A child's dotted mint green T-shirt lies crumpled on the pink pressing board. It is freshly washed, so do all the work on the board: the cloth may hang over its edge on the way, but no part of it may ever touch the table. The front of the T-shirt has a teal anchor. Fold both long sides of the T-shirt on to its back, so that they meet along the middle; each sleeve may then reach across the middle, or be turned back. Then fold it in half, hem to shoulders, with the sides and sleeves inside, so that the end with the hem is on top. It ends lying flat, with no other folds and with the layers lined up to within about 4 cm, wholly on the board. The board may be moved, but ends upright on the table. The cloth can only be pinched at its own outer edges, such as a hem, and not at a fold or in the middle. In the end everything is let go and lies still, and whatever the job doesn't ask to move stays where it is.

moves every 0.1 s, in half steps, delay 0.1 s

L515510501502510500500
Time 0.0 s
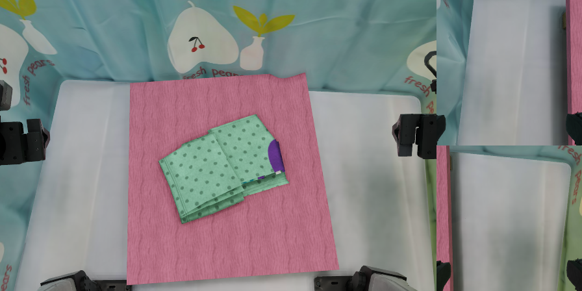C571 R585651309501587549600498501081 L406654307499589545600499504082

L532522503503520497500
L569546506507546494485
L606558511514570488485
L634568517519588483480
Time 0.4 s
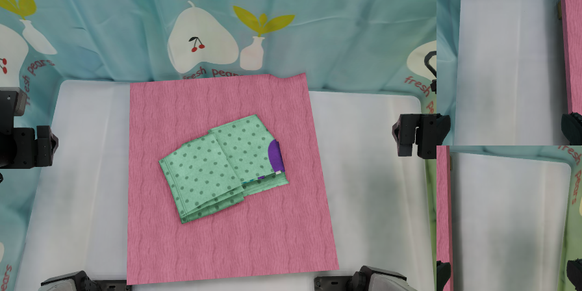C571 R585651309501587549600498501081 L412663306508591541599497489067

L644570525522596480488
L649570530523600476482
L652568531522600474488
L650566532518598471483
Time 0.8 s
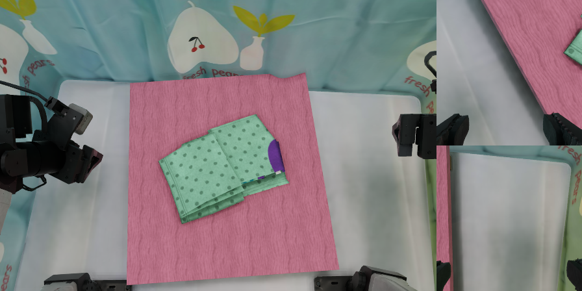C571 R585651309501587549600498501081 L433678308534587534583489445044

L649570530513594470488
L621552522512576474490
L594534514511558477495
L557506507510536483500
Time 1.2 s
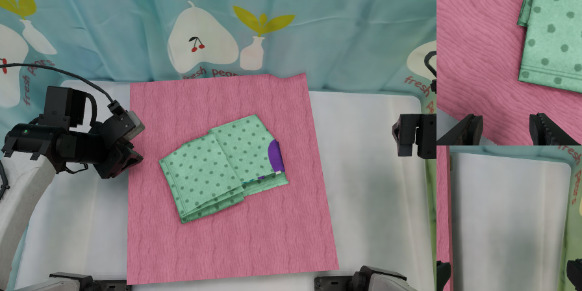C571 R585651309501587549600498501081 L452690312553583517554483418029

L533496502507522486500
L522490499505514488500
L518490498502510489500
L517492496500508492500
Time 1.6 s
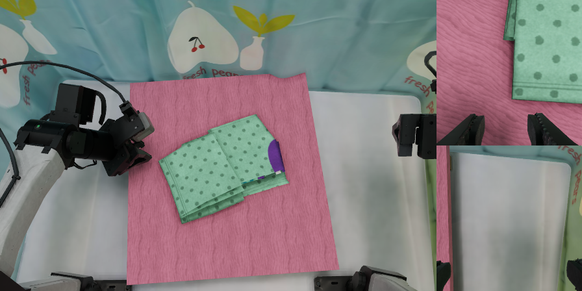C571 R585651309501587549600498501081 L454690313556581516548485414029

L516494496500506492500
L514494497501506494500
L510496498499504494500
L506498499
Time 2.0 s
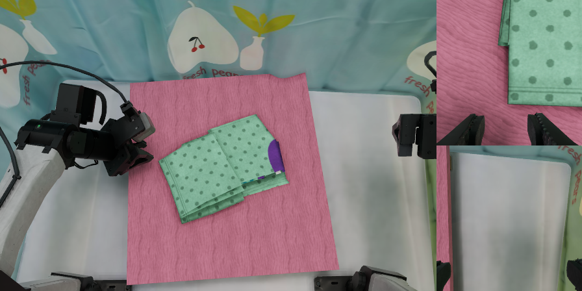C571 R585651309501587549600498501081 L456690312559579515545483412029

hold
hold
L500496500
hold
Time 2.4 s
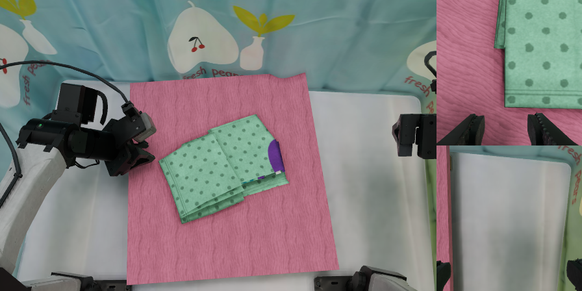C571 R585651309501587549600498501081 L456690312560579514544482412029

hold
hold
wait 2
L506506499500498502500
L513512501503498503500
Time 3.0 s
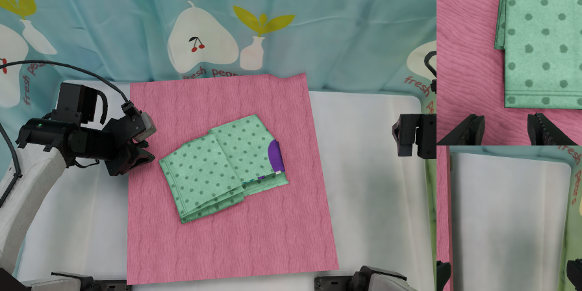C571 R585651309501587549600498501081 L456690312560579514544482412029

L526528504504496507500
L532544507504494509500
L531556509503492512500
L525556517504490509500
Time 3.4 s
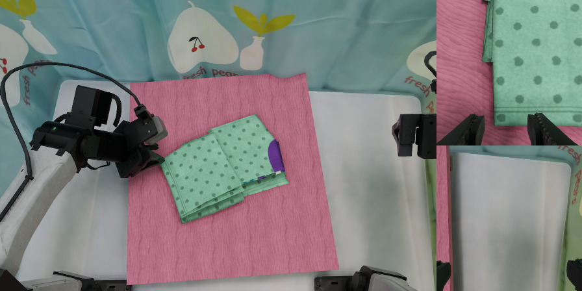C571 R585651309501587549600498501081 L463693311559579513542484410029

L513546521504488509500
L503540520502488508500
L496528515501490506500
L491522513501490506500
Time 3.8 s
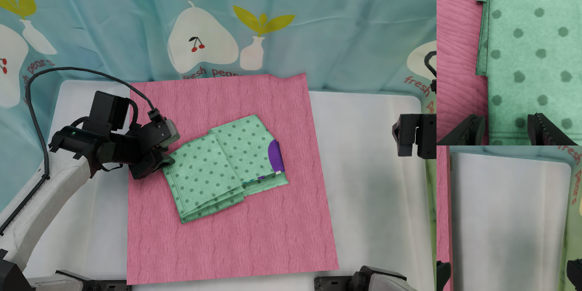C571 R585651309501587549600498501081 L466696313558580516543486411029

L489522507499492506500
L491522504499494506500
L490522502499494506500
L490522502499494504500
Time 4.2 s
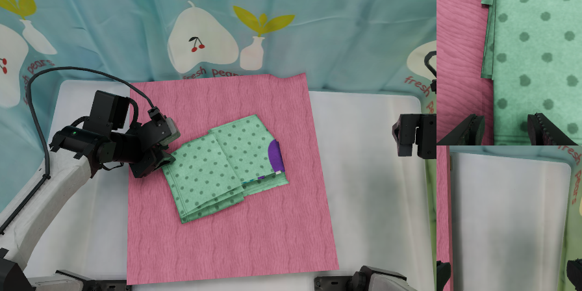C571 R585651309501587549600498501081 L466697313557580517545487412029

L492520502499496504500
L495510503
L497504503
hold
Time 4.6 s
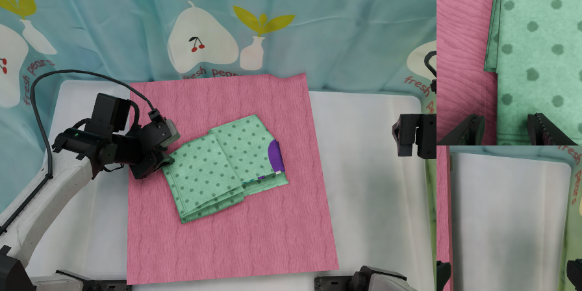C571 R585651309501587549600498501081 L465699314556581517546487412029

hold
hold
hold
hold
L500500500500500500472
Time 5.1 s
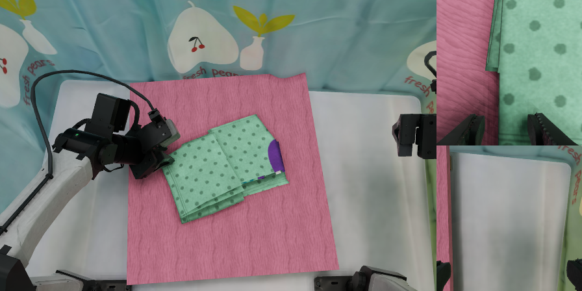C571 R585651309501587549600498501081 L465699314555581517546487412029

L500498500500500500472
L500498500500500500489
L500498500500500500489
L500498500500500500489
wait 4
L500486500
L500474500
L500440500
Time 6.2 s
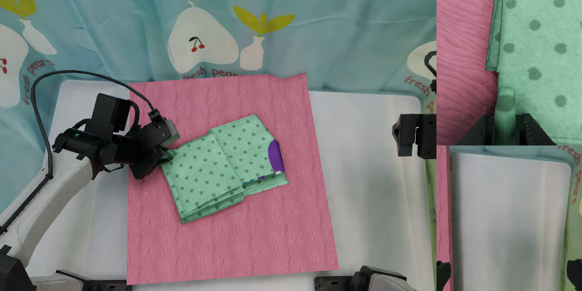C571 R585651309501587549600498501081 L465699313555582516547486413012

L503408503
L515388503511500512490
L523386494518502522490
L544396485528506540490
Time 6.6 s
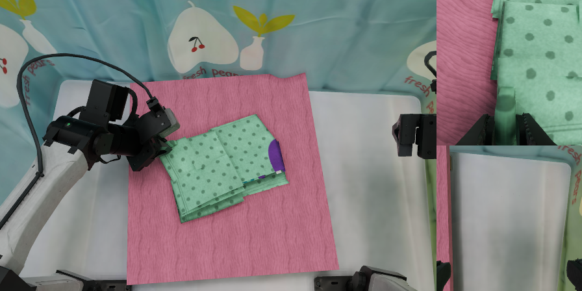C571 R585651309501587549600498501081 L468685315552583520546492411012

L550406484538508553490
L551414490548508562490
L545424499553508567490
L542430510555508567490
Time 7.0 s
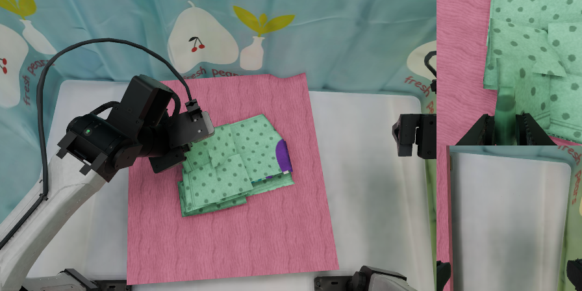C571 R585651309501587549600498501081 L482668311535587535533524409012

L541430515559510566490
L543414516564518559490
L549396517569524553490
L550384519571530547490
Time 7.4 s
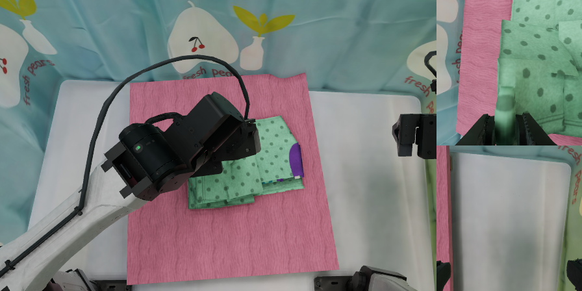C571 R585651309501587549600498501081 L494656311519580556511555418012

L552378518572534544490
L528376520572538540490
L510368524572542534490
L481354531572544526490
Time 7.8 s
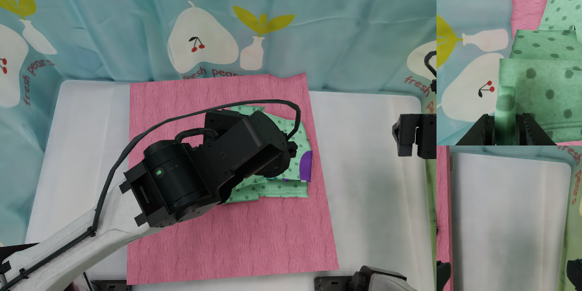C571 R585651309501587549600498501081 L503641311520563575481577439012

L458328529576550515490
L444306522573550503490
L444298516569550496490
L462304497560546492490
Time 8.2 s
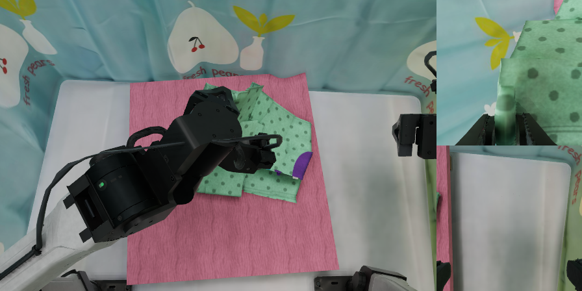C571 R585651309501587549600498501081 L493620315535542584465589471012

L475320483550544494490
L487322472547540489490
L488322468546538485490
L500344473547532482490
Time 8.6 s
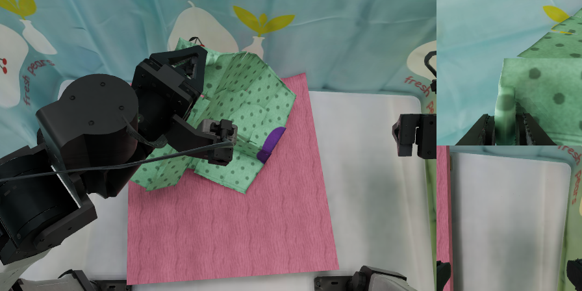C571 R585651309501587549600498501081 L488593312552520583467594498012

L512362481549528482490
L520394489543522483490
L517402492540516480490
L508418492533510482490
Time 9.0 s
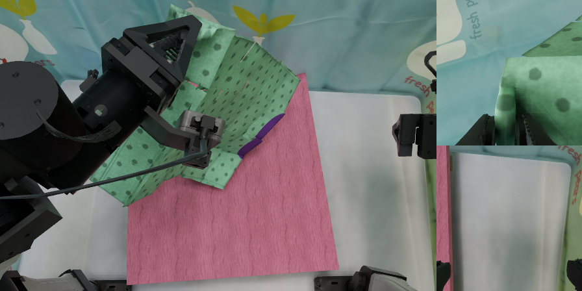C571 R585651309501587549600498501081 L490580310562504578472594517012

L501432494525506484490
L497448497519504485490
L495456497516502488490
L495460497514500488490
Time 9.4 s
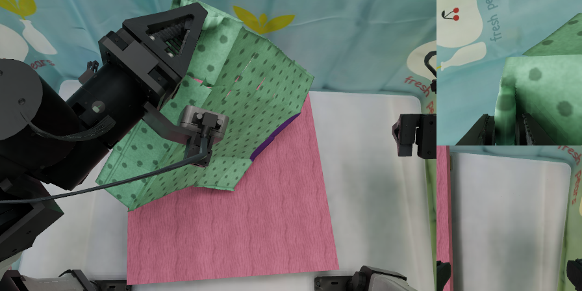C571 R585651309501587549600498501081 L491577310564498577475594523012

L493462496512500489490
L493466498510500489490
L493472498508500492490
L493480498505500495490
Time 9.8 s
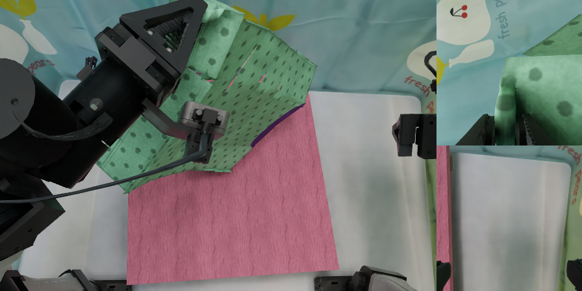C571 R585651309501587549600498501081 L491573310564493577478594527012

L495488497
L497492497
L497494497
L497496497
